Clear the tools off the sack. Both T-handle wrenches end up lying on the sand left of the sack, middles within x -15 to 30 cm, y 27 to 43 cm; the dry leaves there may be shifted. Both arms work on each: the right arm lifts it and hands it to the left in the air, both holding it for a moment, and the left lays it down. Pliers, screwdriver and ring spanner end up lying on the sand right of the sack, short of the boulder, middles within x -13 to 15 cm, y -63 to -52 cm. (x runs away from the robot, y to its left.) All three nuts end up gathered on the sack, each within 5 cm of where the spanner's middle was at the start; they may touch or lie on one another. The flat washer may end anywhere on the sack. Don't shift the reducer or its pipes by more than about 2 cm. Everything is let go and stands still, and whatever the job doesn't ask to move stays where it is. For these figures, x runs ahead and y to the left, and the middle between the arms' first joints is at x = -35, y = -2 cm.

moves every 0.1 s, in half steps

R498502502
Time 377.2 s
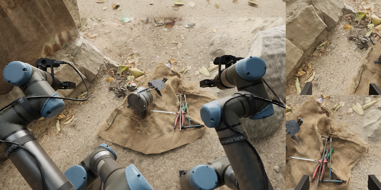C557 R586670372501589546600498503088 L407668368500587549600499501087

R495508507498504502500
R490518515497510506500
R483528524495516507500
R476538532495520511500
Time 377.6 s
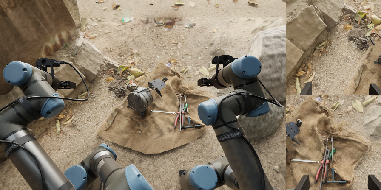C557 R584673375501590544600501496087 L407668368500587549600499501087

R472546537492524513500
R467556541492528515500
R465564544490532515500
R459574546488536515500
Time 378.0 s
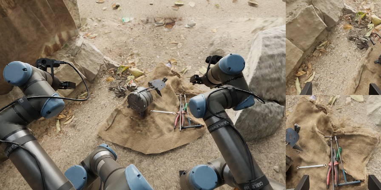C557 R578684382500592539597510477087 L407668368500587549600499501087

R457582545486540517500
R455588543486544517500
R455596541486546517500
R454600537486548517500
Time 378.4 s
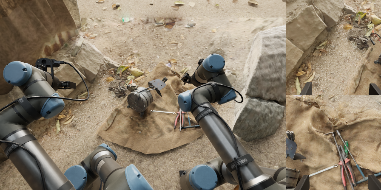C557 R570700390500595531585516450087 L407668368500587549600499501087

R452606533486548515500
R452608529486550515500
R455610523485550512500
R458612517485552512500
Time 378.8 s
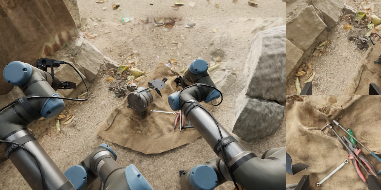C557 R562720395500598522563517424087 L407668368500587549600499501087

R458612511485552510500
R461610506485550508500
R464606500485548506500
R468602496485548504500
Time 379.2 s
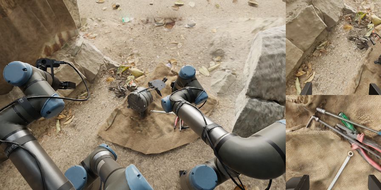C557 R555740396500599513535512407087 L407668368500587549600499501087

R471598493487546505500
R475592489488544503500
R478584485490538503500
R481574486490536501500
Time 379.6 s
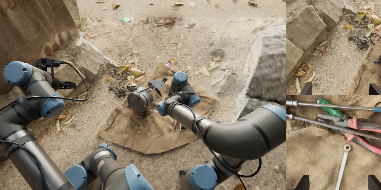C557 R550756394501600505508505400087 L407668368500587549600499501087

R485566486492532501500
R487556486492528499500
R491544487494520499500
R493532491496514500500
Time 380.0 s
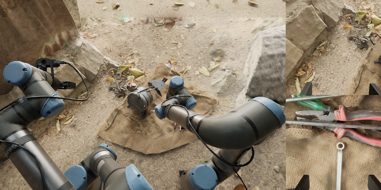C557 R548766392501600500491500400087 L407668368500587549600499501087

R496520496498510500500
R496510498
hold
hold
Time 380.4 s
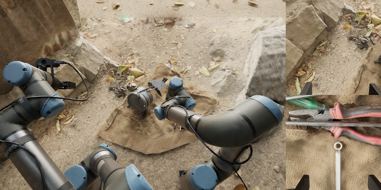C557 R548768391502600500488500401087 L407668368500587549600499501087

hold
hold
R502510498500500498460
R502520498500500498460
R502528498500500496460
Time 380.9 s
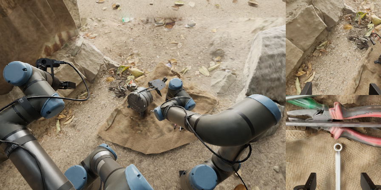C557 R548769391502600500488500401069 L407668368500587549600499501087

R502528498500500496460
R502528498498500498467
R502526498498500500473
R502522500500500500485
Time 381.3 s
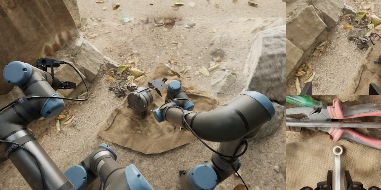C557 R548775391504600499488500401020 L407668368500587549600499501087

R502518500
R502514500
R500512500
R500506500500500500480
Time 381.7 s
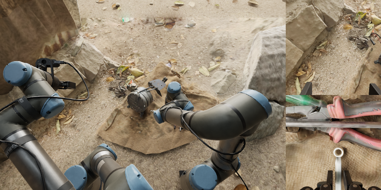C557 R549777391504600500488500401019 L407668368500587549600499501087

R500502500500500500480
R500500500500500500481
R500500500500500500492
R500500500500500500492
R500500500500500500492
R500498500
R500500500
R500500502
hold
R500482500
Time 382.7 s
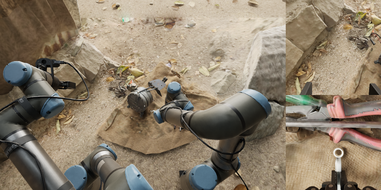C557 R549777391504600500488500401008 L407668368500587549600499501087

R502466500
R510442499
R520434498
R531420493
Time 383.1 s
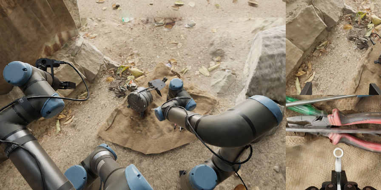C557 R551767390504600499488500401008 L407668368500587549600499501087

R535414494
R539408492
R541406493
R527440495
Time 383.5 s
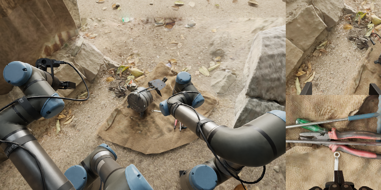C557 R558751389504600499488500401000 L407668368500587549600499501087

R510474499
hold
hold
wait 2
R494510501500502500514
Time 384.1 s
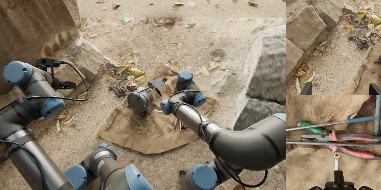C557 R558750389504600500488500401000 L407668368500587549600499501087

R488520501500502500510
R484528500500502500509
R486528500
R488528501500502500500
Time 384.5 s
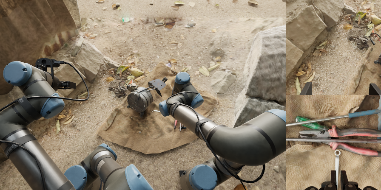C557 R556754389504600500487500401010 L407668368500587549600499501087

R488526501498504500500
R490522499
R490518499500502498510
R492514501502502498510
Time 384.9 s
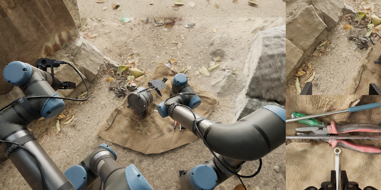C557 R554758389504600500485500401015 L407668368500587549600499501087

R492516499500502498509
R494516499
R494514499
R496512500
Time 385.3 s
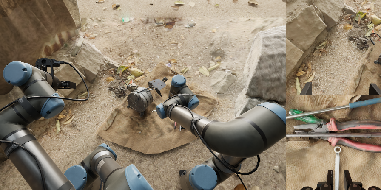C557 R552760390505600500484500401019 L407668368500587549600499501087

R496512500
R496512498
R496510498
R496508498500502500500
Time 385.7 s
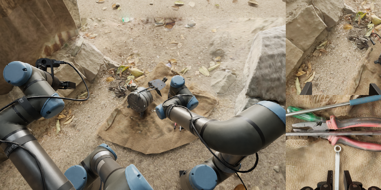C557 R551762390505600500484500401019 L407668368500587549600499501087

R496508500
R498508498
R498508498
R498506498
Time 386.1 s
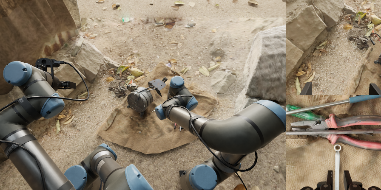C557 R551763390505600500484501401019 L407668368500587549600499501087

R498506500
R498506498
R498506498
R498506498
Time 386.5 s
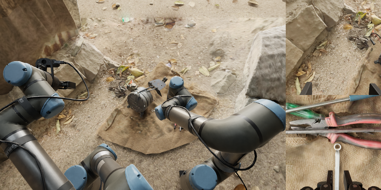C557 R550764390505600500484501401019 L407668368500587549600499501087

R498506500
R498506500498502500500
R498506498
R498506500
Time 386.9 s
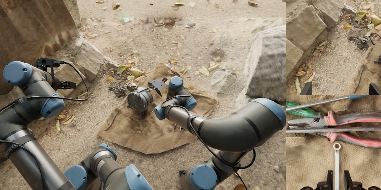C557 R550765390505600499483500402019 L407668368500587549600499501087

R500504500
hold
hold
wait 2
R500510498
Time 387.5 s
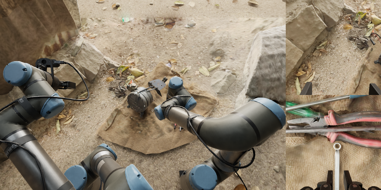C557 R550765390505600499483500402019 L407668368500587549600499501087

R500522498
R502530500
R502530500500502498500
R502528500
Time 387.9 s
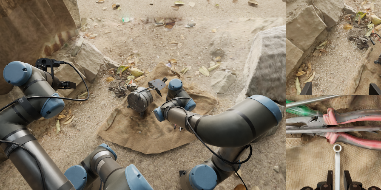C557 R550770390505600499482500402019 L407668368500587549600499501087

R502528500
R502528500
R502530500
R504526500
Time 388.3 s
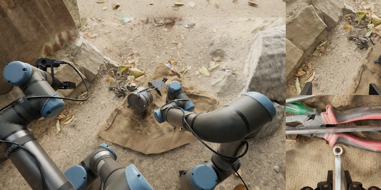C557 R550775390505600499482500402019 L407668368500587549600499501087

R502520500
R502514500
R502510500
R502506500500500498480
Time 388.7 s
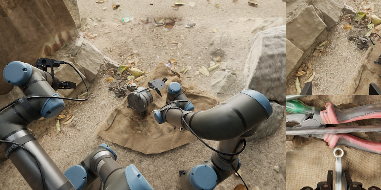C557 R550778390505600499482500402019 L407668368500587549600499501087

R502502500500500498480
R500502500500500500481
R500502498500500500492
R500502498500500500492
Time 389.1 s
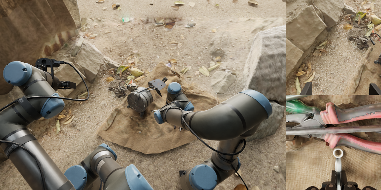C557 R550778390506600500482501402008 L407668368500587549600499501087

R500502498500500500492
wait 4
R502484498
R504468498
R512444497
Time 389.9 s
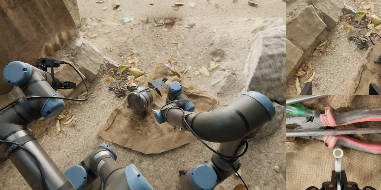C557 R551774389506600499482500402008 L407668368500587549600499501087

R518434498
R529418495
R535412496
R539406494
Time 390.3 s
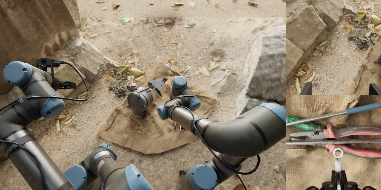C557 R556760388506600499482500402008 L407668368500587549600499501087

R539406492
R525438495
R510472499
hold
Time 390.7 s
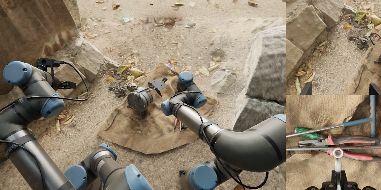C557 R560751387506600499482500402008 L407668368500587549600499501087

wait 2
R502500502
R509500505498496498492
R521502508499490494492
R533504512499484492492
R543506515499480490492
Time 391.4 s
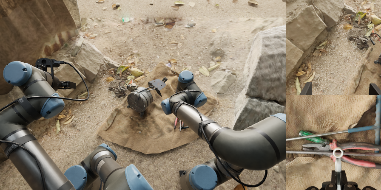C557 R564751389509600499489500401008 L407668368500587549600499501087

R552508518497476490492
R560508521495470487492
R568510520493466487492
R576508521492464485492
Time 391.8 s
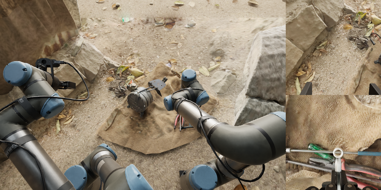C557 R576752393517599499508497400008 L407668368500587549600499501087

R582510519490462483492
R588508520488458483492
R593510517486456482492
R595508515482456484492
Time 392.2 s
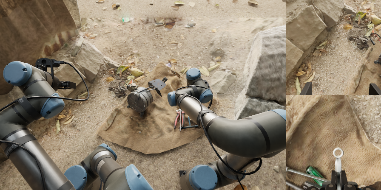C557 R592754396528596497533487407008 L407668368500587549600499501087

R597508511480456484492
R598506509478456483492
R600506505476456483492
R598506503474456485492
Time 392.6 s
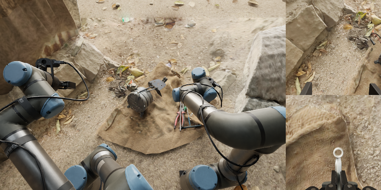C557 R610755398540592493556470423008 L407668368500587549600499501087

R597504501473458487492
R591504498473460489492
R587502496471462491492
R583502493471466491492
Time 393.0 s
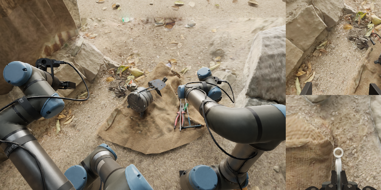C557 R627756397548587488570454446008 L407668368500587549600499501087

R577502493473468493492
R569502492475472493492
R559502491476474495492
R551502492480480496492
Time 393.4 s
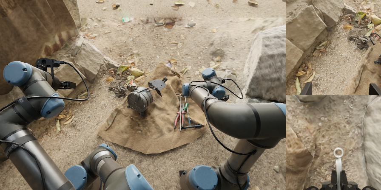C557 R639756396554583484576444467008 L407668368500587549600499501087

R541502493484484498492
R531500495488488499492
R519500496492492499492
R508500497
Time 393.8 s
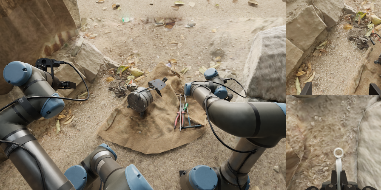C557 R644756395556581482578442477008 L407668368500587549600499501087

hold
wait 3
R506508499
R510514497
R515522496
